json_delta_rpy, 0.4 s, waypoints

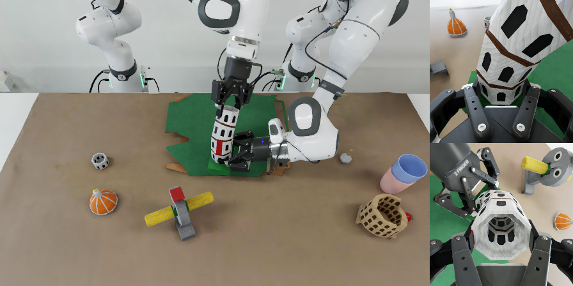R 481 30 233, 55 -20 -81, 39 -80 46, 63. L 535 18 107, -18 -89 -42, -98 20 1, 64. Camera 1045 -31 878, -58 3 -81, 2 100 2

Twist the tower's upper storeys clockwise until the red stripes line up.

{"right": {"position": {"x": 11.9, "y": 9.6, "z": 0.2}, "rotation": {"roll": 17.5, "pitch": 4.3, "yaw": -34.6}, "grip": 0.26}, "left": {"position": {"x": 4.5, "y": 5.5, "z": -1.4}, "rotation": {"roll": 0.2, "pitch": -0.2, "yaw": 0.5}, "grip": 0.27}}
